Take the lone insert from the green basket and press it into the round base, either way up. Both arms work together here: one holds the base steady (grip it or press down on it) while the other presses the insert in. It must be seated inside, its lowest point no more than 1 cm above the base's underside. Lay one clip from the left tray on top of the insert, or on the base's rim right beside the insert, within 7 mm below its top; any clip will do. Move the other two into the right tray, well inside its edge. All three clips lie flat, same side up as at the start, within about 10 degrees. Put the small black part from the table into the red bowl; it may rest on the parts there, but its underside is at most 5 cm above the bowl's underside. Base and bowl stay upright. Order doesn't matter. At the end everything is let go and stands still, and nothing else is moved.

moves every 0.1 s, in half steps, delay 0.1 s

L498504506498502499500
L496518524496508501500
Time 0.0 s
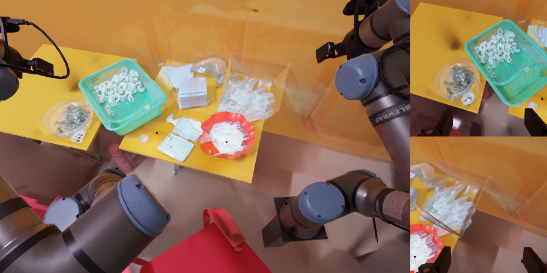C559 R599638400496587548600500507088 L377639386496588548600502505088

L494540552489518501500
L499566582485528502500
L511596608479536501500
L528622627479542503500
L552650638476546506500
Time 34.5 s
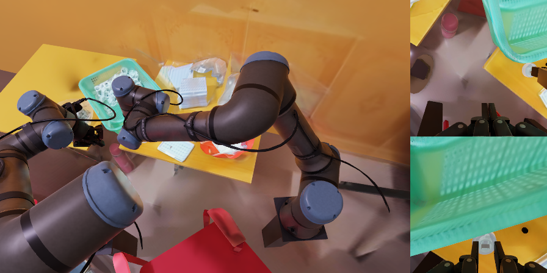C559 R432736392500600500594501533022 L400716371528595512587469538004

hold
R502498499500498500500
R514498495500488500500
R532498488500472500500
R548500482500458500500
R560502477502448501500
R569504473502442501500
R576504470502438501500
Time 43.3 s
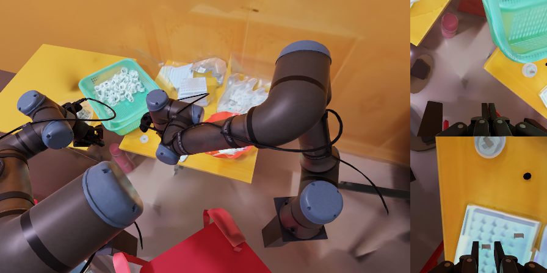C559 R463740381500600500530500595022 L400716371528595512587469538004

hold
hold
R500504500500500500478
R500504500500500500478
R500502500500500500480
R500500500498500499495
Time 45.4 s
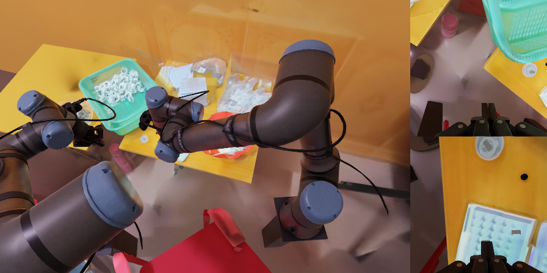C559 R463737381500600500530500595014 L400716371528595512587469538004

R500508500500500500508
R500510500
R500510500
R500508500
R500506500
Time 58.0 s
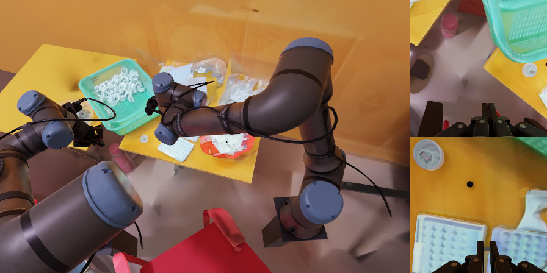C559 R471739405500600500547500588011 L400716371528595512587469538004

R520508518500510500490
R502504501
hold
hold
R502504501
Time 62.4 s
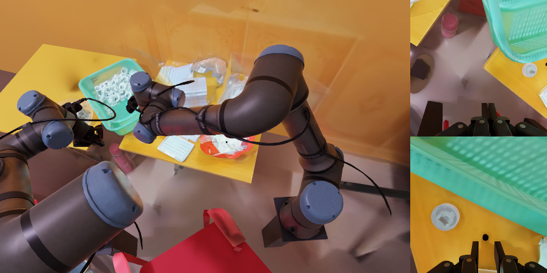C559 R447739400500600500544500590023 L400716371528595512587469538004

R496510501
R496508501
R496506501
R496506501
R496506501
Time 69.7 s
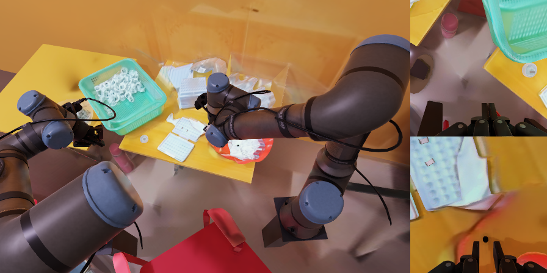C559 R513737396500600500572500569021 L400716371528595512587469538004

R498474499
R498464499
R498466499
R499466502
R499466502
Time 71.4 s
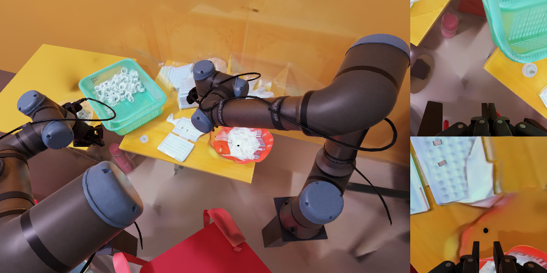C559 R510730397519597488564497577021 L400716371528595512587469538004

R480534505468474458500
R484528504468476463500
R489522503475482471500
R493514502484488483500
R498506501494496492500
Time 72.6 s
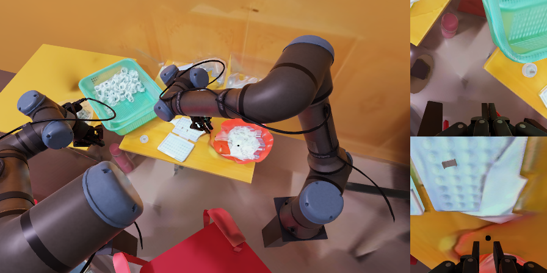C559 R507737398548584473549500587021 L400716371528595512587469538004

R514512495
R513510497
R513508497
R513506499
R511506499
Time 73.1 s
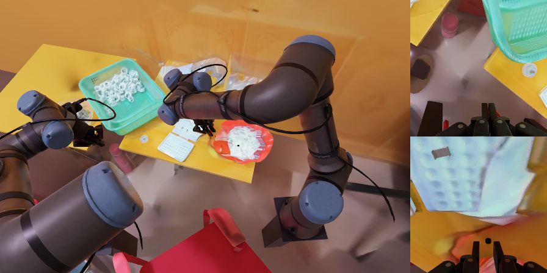C559 R510739396548584474549500587021 L400716371528595512587469538004

R509506498
R509506498
R509504498
R508504500
R506502500
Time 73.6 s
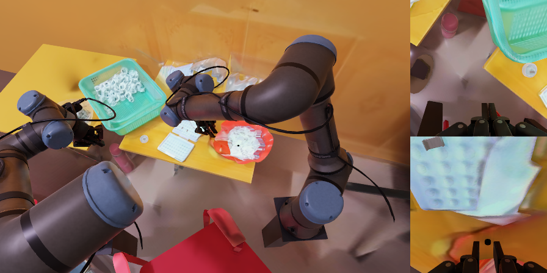C559 R511741396548584474549500587021 L400716371528595512587469538004

R506502500
R506502500
R506504500
R506502500
R506502500
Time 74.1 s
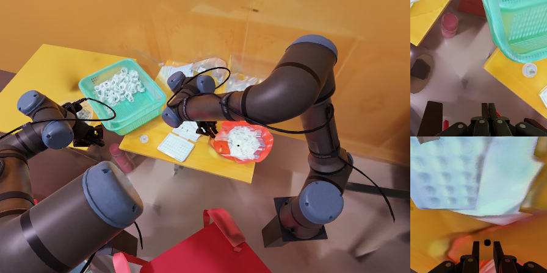C559 R512742395548584474549500587021 L400716371528595512587469538004

R504502499
R504502501
R504502499
R506502500
R506504500
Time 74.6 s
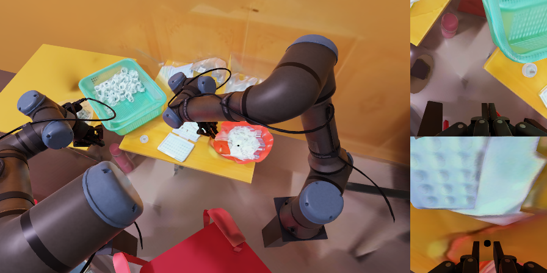C559 R513742395548584474549500587021 L400716371528595512587469538004

R506502502
R504502501
hold
hold
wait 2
R502498501500500500480
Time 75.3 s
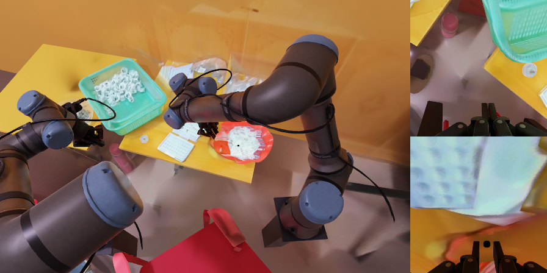C559 R514743395548584474549500587021 L400716371528595512587469538004

R500498500500500500480
R500498500500500500481
R500500500500500500493
R500500500500500500493
R500498500500500500493
R495488503
R488478505
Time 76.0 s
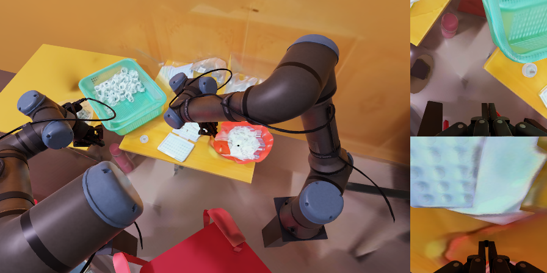C559 R514742395548584474549500587007 L400716371528595512587469538004

R483472508
R484472506
R484472506
R487478503
R491488502
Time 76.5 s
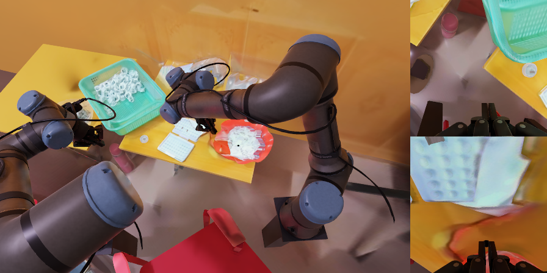C559 R511736397548584474549500587007 L400716371528595512587469538004

R496498499
hold
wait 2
R500444500503500505493
R509342496507500514493
R517300492508500517493
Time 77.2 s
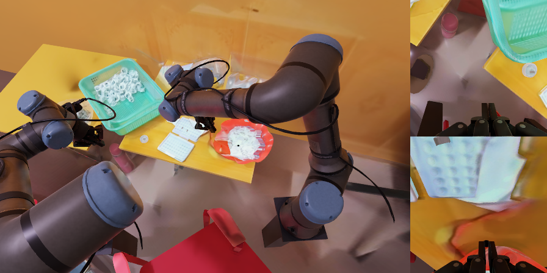C559 R511730397546585474549500587007 L400716371528595512587469538004

R516370494505500512493
R507462498
hold
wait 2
R506508500501500502493
R518530501503500505493
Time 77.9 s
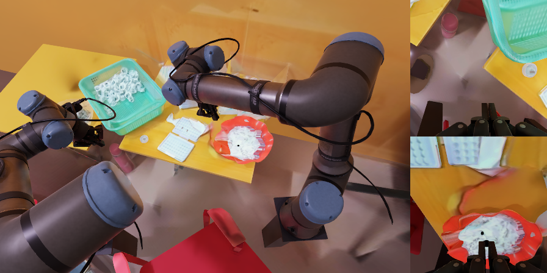C559 R513709396540589477549500587007 L400716371528595512587469538004

R539556500505500512493
R556578498508500517493
R572586492511500520493
R576586487511500520493
R577578483512500518493
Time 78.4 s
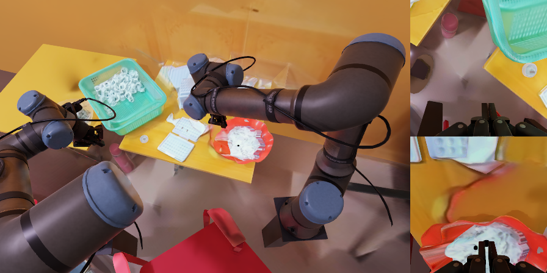C559 R525726394529594483549501587007 L400716371528595512587469538004

R564562484510500515493
R544538489508500510493
R520516495
R506504500
hold
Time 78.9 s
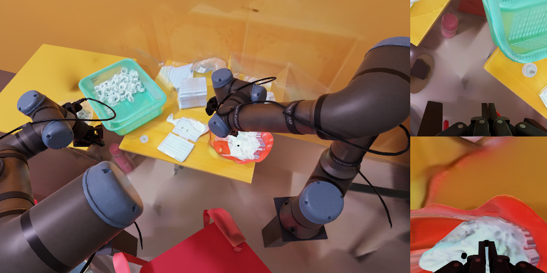C559 R534734392522597488549500587007 L400716371528595512587469538004

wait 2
R500502500
R500504500
R500506500
R500506500
R500506500
R500506500
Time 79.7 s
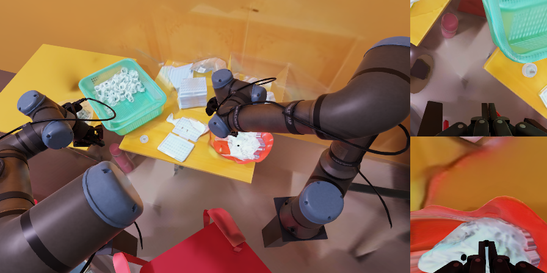C559 R534735392522597488549500587007 L400716371528595512587469538004

R502508501
R502508499
R502506499
hold
hold
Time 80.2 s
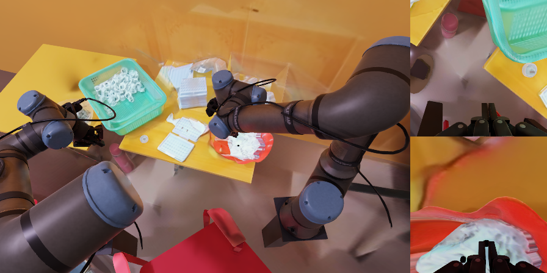C559 R534736392522597488549500587007 L400716371528595512587469538004

hold
R500500500499500498540
R500498500500500500540
R498498501500500500540
R498498499500500500540
R498486499500500500540
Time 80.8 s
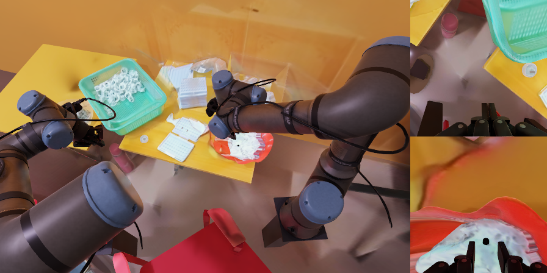C559 R534736392522597488549500587044 L400716371528595512587469538004

R500474500500500500540
R500466500500500500532
R499466502500500500520
R500466500500500500508
R498466501
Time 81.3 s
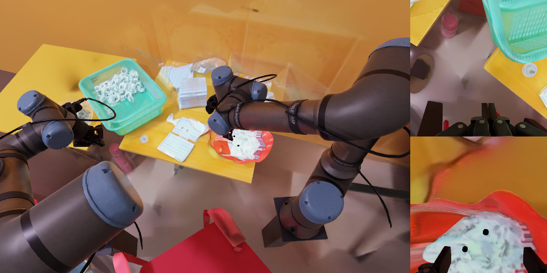C559 R534730392523597487549500587087 L400716371528595512587469538004

R500466500
R499466502
R500474500
R498486501
hold
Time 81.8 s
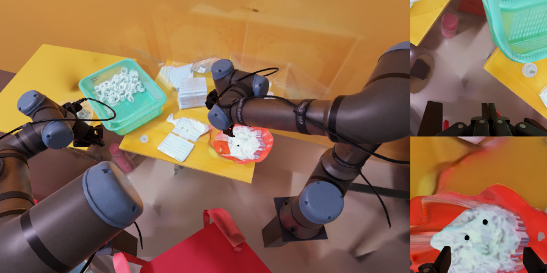C559 R534724392523597487549500587087 L400716371528595512587469538004

hold
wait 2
R511498497501498502500
R545494487502496509500
R588492472504494516500
R624494454507494520500
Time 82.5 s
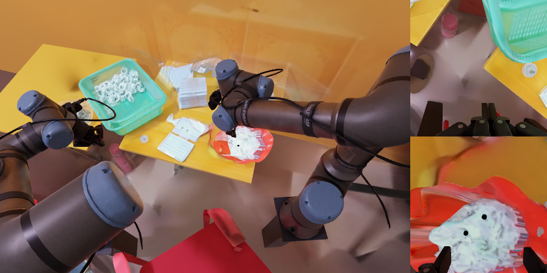C559 R541723390518598489547501588087 L400716371528595512587469538004

R640504440510492523500
R640516434512490524500
R623528433513490522500
R596532443512492518500
R562526461508494510500
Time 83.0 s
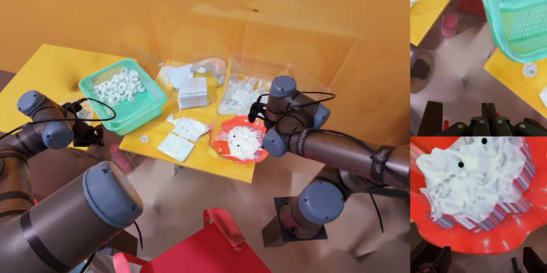C559 R570727376502600499541501591087 L400716371528595512587469538004

R527512482503496505500
R507502496
hold
hold
hold
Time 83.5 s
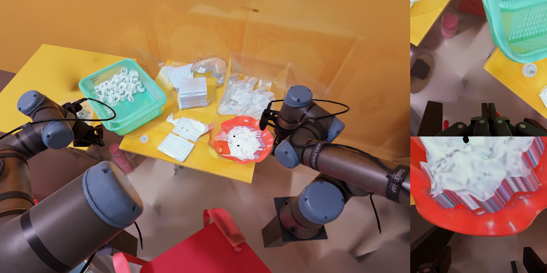C559 R574728373500600500539500592087 L400716371528595512587469538004

hold
R500512500
R498524501
R498534499
R500526500
R498526499
R495526503
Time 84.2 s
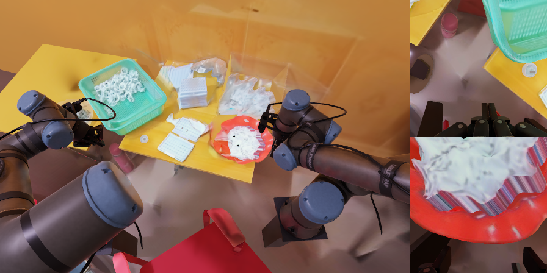C559 R574734374499600500539500592087 L400716371528595512587469538004

R494530500
R488518507
R483508510500496500500
R481502518500492500500
R480500520500488500500
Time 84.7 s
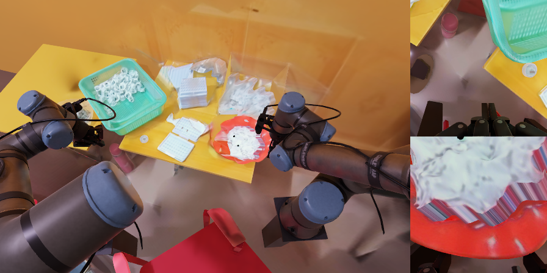C559 R571737375500600500537500593087 L400716371528595512587469538004

R482500522500486500500
R482500522502486501500
R482500522502488501500
R482500522500488500500
R480500522500488500500
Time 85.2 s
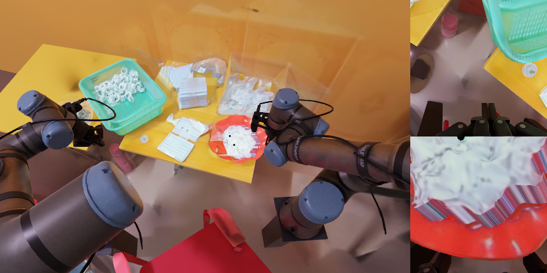C559 R567737380499600500528500596087 L400716371528595512587469538004

R482500520500488500500
R488500513500492500500
R489500511501492498500
R489500511501492498500
R488500513500492500500
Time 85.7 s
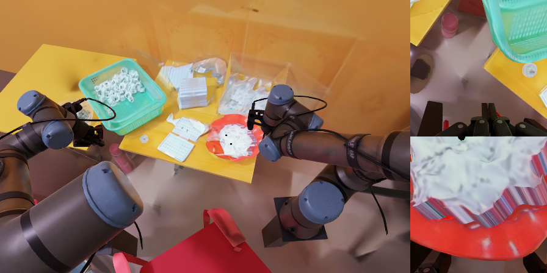C559 R564737384500600500520500598087 L400716371528595512587469538004

R489500511500494500500
R491500512500494500500
R489500511500494500500
R491500510500494500500
R492500508500496500500
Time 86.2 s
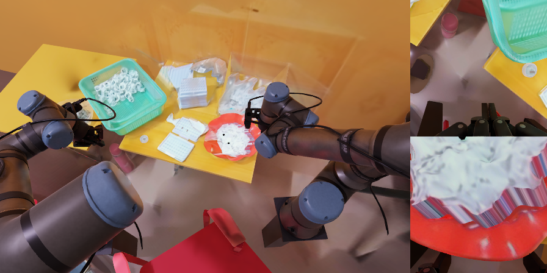C559 R561737386500600500515500599087 L400716371528595512587469538004

R492500508500494500500
R492500508
R494500507
R494500507502496501500
R495502505
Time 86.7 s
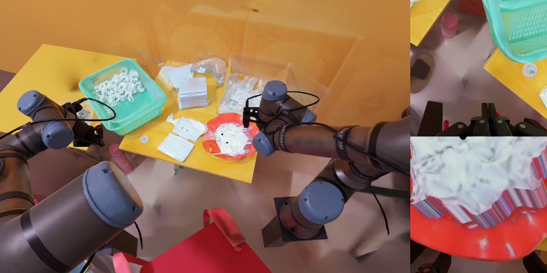C559 R560737388500600500512500599087 L400716371528595512587469538004

R495502505
R497502503
R495500503500498500500
R495500505
R495500505500496500500
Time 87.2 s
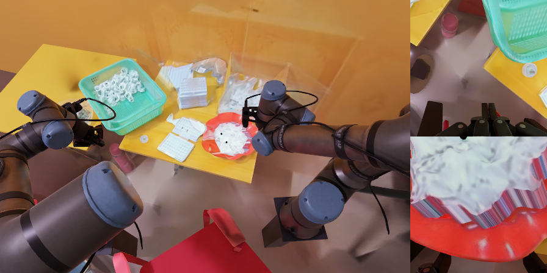C559 R559737389500600501511499599087 L400716371528595512587469538004

R495500505
R495500505
R495500505500498500500
R495500505
R495500505500496500500
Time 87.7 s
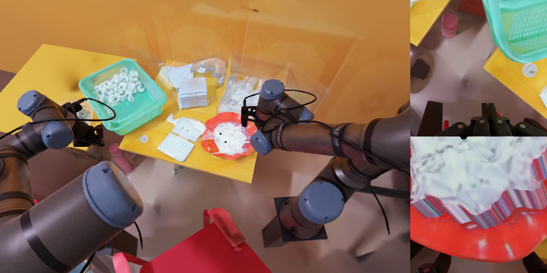C559 R558737390500600501509500600087 L400716371528595512587469538004

R497500503
hold
hold
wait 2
R499500504500496500500
R498500506
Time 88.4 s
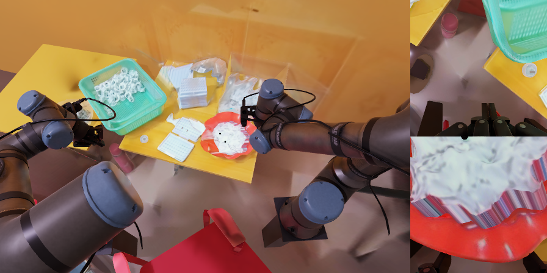C559 R558737390500600500507500600087 L400716371528595512587469538004

R498500508500494500500
R498500508500494500500
R500500508500494500500
R500500506500494500500
R501500504
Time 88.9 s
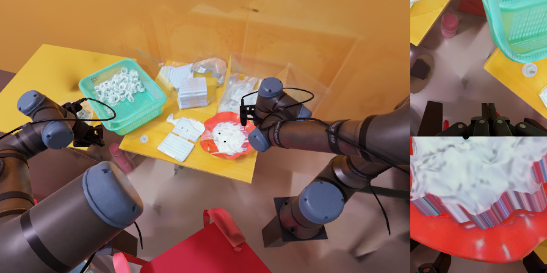C559 R557737392500600500502500600087 L400716371528595512587469538004

R499500504
R498500506500496500500
R498500506
R500500506500494500500
R500500506
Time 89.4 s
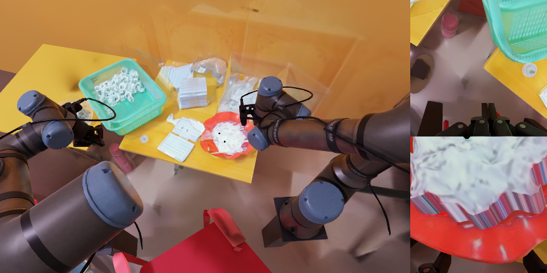C559 R557737393500600500499500600087 L400716371528595512587469538004

R500500506500494500500
R498500506
R499500504500494500500
hold
hold
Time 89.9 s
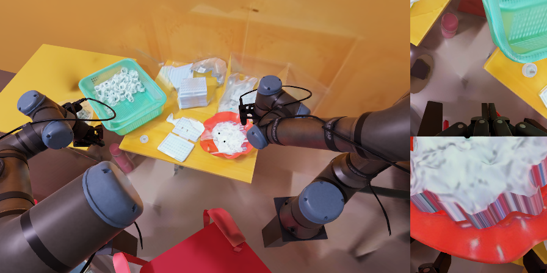C559 R557737394500600500495500600087 L400716371528595512587469538004

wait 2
R509496496
R514492493
R517490490
R513482491
R509476490
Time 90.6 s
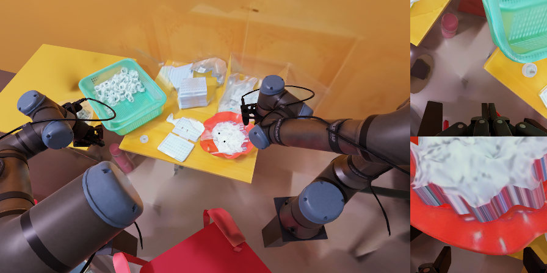C559 R559736392500600500495500600087 L400716371528595512587469538004

R507468489
R504468491
R504468491
R503468490
R502480492
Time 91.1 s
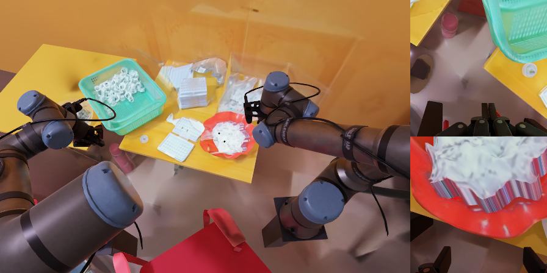C559 R561729390500600500495500600087 L400716371528595512587469538004

R499490498
hold
hold
hold
hold
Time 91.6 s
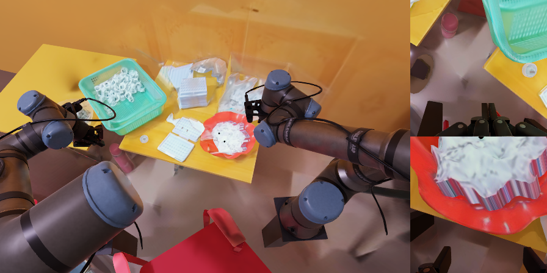C559 R561727390500600500495500600087 L400716371528595512587469538004

hold
hold
hold
hold
hold
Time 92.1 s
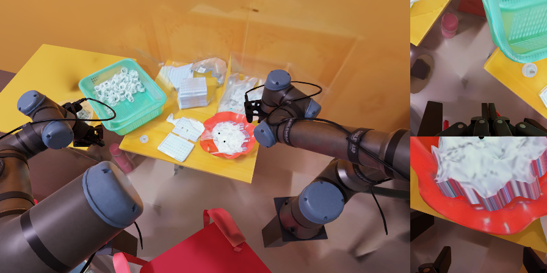C559 R561727390500600500495500600087 L400716371528595512587469538004

hold
hold
hold
hold
hold
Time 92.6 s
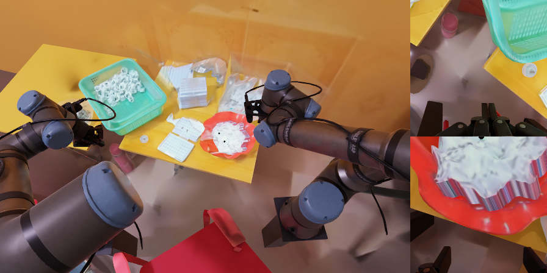C559 R561727390500600500495500600087 L400716371528595512587469538004

done
